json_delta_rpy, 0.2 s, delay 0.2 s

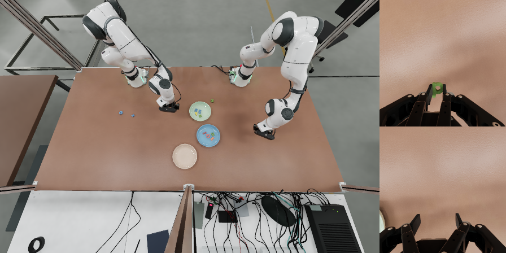R 355 -143 79, 0 -3 -100, -12 -99 3, 74. L 552 575 58, 0 0 -100, -41 -91 0, 24. Camera 854 30 1051, -33 -1 -94, 0 100 -1

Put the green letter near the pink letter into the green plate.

{"right": {"position": {"x": -0.4, "y": -28.3, "z": 0.0}, "rotation": {"roll": 0.3, "pitch": 0.2, "yaw": 1.3}}, "left": {"position": {"x": -12.8, "y": -24.8, "z": 3.9}, "rotation": {"roll": 0.1, "pitch": 0.1, "yaw": -1.5}, "grip": 0.00}}
